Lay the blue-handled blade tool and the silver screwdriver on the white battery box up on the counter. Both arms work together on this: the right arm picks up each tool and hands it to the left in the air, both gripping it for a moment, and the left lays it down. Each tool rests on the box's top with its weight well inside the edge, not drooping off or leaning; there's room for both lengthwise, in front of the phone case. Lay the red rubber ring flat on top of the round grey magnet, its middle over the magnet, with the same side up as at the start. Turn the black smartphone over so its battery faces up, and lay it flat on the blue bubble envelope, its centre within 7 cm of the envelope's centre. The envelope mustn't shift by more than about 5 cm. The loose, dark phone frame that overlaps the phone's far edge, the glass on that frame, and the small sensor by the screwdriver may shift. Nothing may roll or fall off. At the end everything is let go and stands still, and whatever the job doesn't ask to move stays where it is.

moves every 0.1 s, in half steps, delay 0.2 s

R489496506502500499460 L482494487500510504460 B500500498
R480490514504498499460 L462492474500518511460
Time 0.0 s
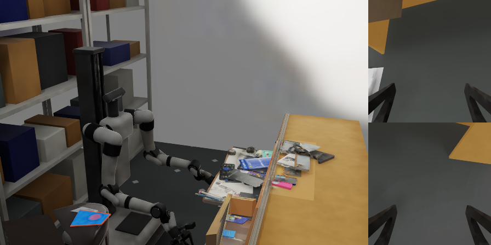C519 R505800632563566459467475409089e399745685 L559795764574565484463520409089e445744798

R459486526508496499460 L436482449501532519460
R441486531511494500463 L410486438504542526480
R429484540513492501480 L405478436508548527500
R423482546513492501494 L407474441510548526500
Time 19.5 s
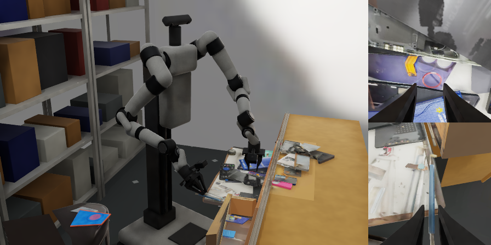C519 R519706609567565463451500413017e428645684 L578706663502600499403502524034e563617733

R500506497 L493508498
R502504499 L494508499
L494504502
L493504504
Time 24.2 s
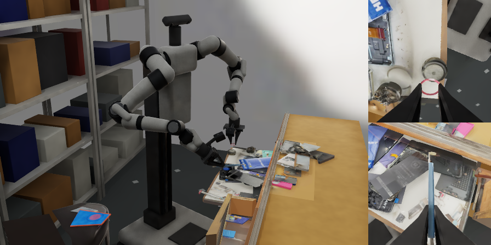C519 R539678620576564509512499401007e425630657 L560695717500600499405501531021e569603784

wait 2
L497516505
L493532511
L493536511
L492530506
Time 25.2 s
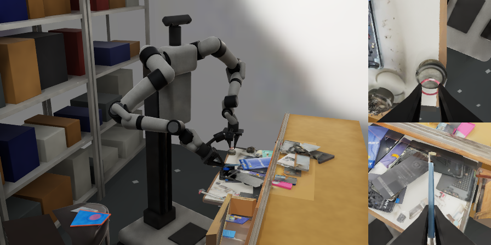C519 R539678620576564509512499401007e425630657 L560702720501600500405501531021e567606784

L497506497e504498492
Re498490491 L497502497e504496492
Re498490491 L502498496500500500518
R499500496 L505496491499500498518
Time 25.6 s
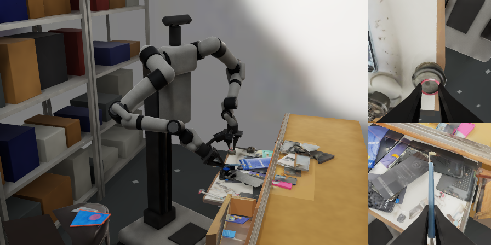C519 R539677621577563510513500401007e425630657 L558704721500600500405500531021e567607783

R499500496 L504498492500500500510
L503498497
hold
hold
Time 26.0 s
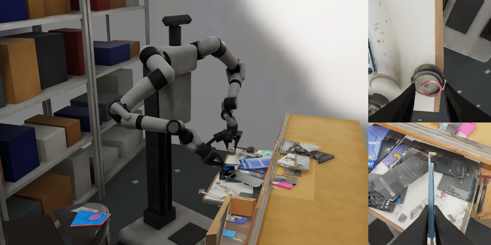C519 R539678621576564510513500401007e425629656 L559704719500600500405500531038e567607783

R516498516500490500494 L500498500
R533496530500480500494 L500496500
R550490544500470500494 L500492500
R561484548499464498494 L500488500
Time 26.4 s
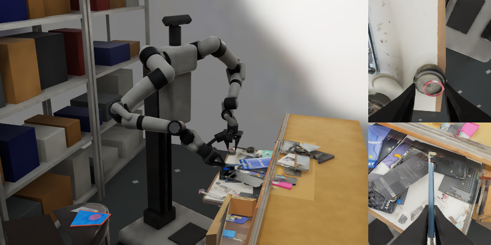C519 R542678624576564515519500402007e428628654 L559703719501600500405501531038e568607783

R568482553499460498494 L503482497
R568482550497462497494 L502476496
R569480549499462496494 L506466495
R569482552500462497494 L510456494
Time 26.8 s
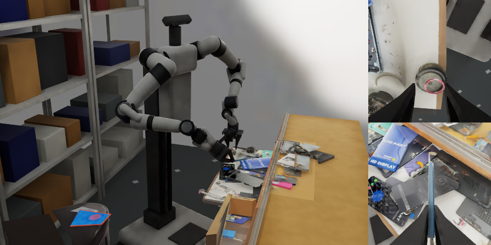C519 R554678636568565534545500411007e438627648 L559701718500600500405500531038e568605782

R561482545499468498494 L518440475493504501500
R552482540500472497494 L525430461487508503500
R537486529500480497494 L535432429478516508500e521428491
R525492521500488500494 L541436406469524510500e518434485
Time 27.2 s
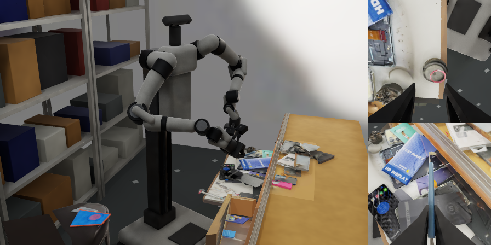C519 R565676645559564550565499424007e449627645 L562691714498600496406500534038e570598782

R513494513500494500494 L548438395466526513500
R505496506 L545440392466526515500
L550442391467526517500
L540442389467528520500
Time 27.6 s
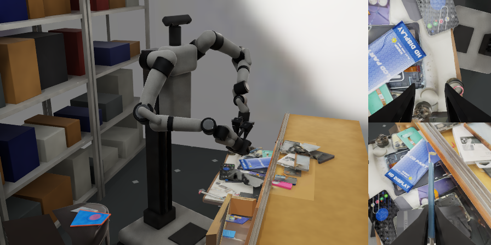C519 R568675647556564552569499427007e454627644 L570679694485595475413499550038e574590779

L534444391470528520500
L532446395471526522500
L520464405476522518500
L509484417480518517500
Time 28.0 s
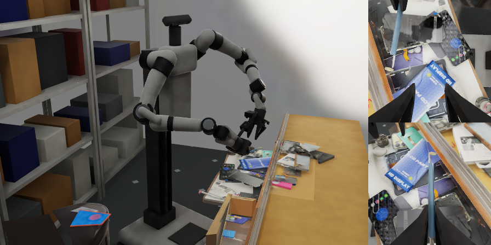C519 R568675648556564552569499427007e454627644 L579667672465584459424500566038e576592773

L476526440490512513500
L462554454497506505500
L459554466
L467546476
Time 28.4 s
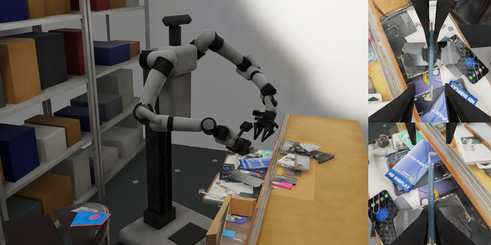C519 R568675648556564552569499427007e454627644 L579668658456578455430501571038e576599763

L479532481
L482524484
L487514490
L493508498
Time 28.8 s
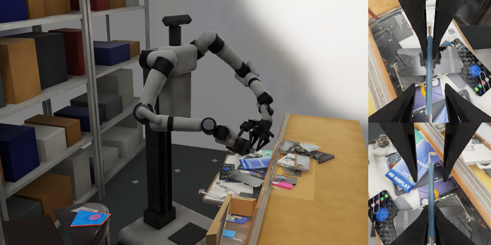C519 R568675648556564552569499428007e454628644 L575675654455577455430501572038e575605759

L498504501
L498504501
L498504501
L498504501
L498504501
L497502503
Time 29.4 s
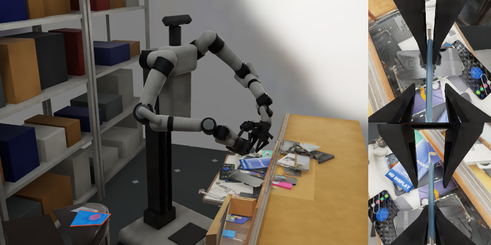C519 R568675648556564552569499428007e454628644 L574676653455577455430501572038e574606758

L497500500
hold
hold
hold
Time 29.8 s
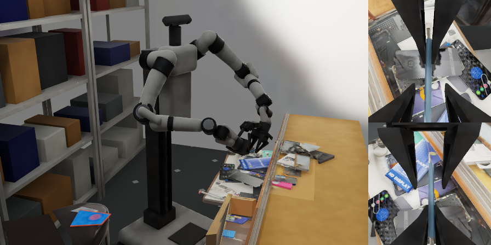C519 R568675648556564552569499428007e454628644 L574676654455577455430501572038e574606758

L500498500500500500463
L500500500500500500463
L500498500500500500478
L498498501501500502494
L498498501501500502494
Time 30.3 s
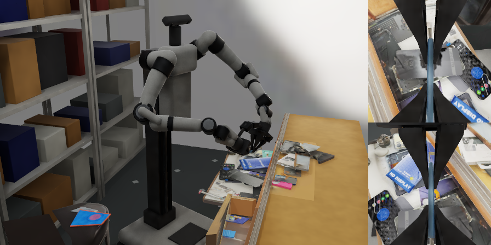C519 R568675648556564553569499428007e454628644 L574676654456577455430502572007e574606758

L500498500500500500494
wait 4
R502498499500500500527
R500498497500500500527
R499500498500500500520
hold
hold
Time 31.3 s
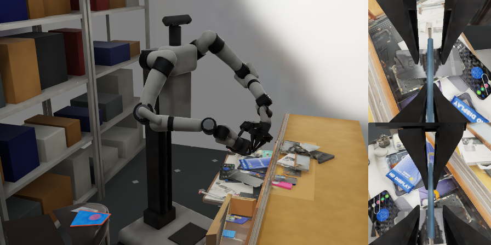C519 R568675648556564553569499428032e454627644 L574676654456577455430502572007e574606758

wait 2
R483482486
R468466472
R444470455498518501500 L525498502
R429488455500532503500 L548500504500498500494
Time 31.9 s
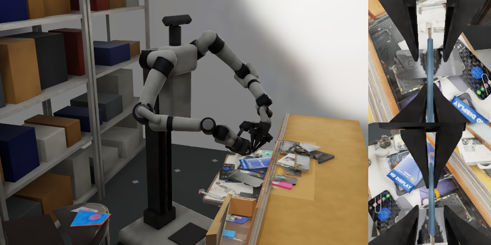C519 R566672646556564553569499428032e450626644 L574676654456577455430502572007e574606758

R412530469502546506500 L593500508498484501494
R409554475502554506500 L617500509497472503494
R409556482504556507500 L624504514498466504494
R411554481504556507500 L614508515497466505494
